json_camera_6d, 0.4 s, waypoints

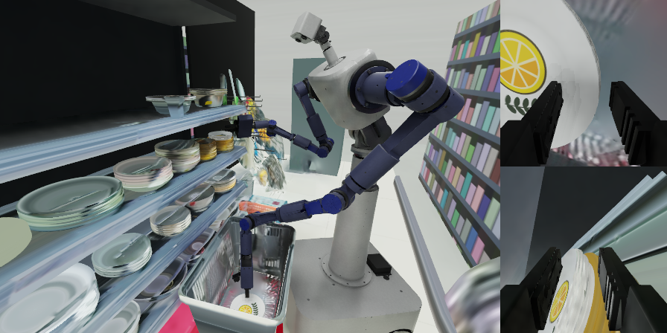R -135 -222 1421, -96 15 -24, -10 62 78, 22. L -12 501 973, 2 99 14, -3 -14 99, 28. Camera 377, 0 -94 -34
{"right": {"position": [-0.135, -0.222, 1.421], "rotation": [-0.263, -0.768, 0.584, -0.095, 0.623, 0.776], "gripper": 0.022}, "left": {"position": [-0.012, 0.501, 0.973], "rotation": [-0.999, 0.021, -0.031, -0.033, -0.138, 0.990], "gripper": 0.028}}

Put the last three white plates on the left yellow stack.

{"right": {"position": [-0.135, -0.222, 1.421], "rotation": [-0.264, -0.767, 0.585, -0.095, 0.625, 0.775], "gripper": 0.022}, "left": {"position": [-0.012, 0.516, 0.975], "rotation": [-0.999, 0.023, -0.033, -0.036, -0.139, 0.990], "gripper": 0.027}}
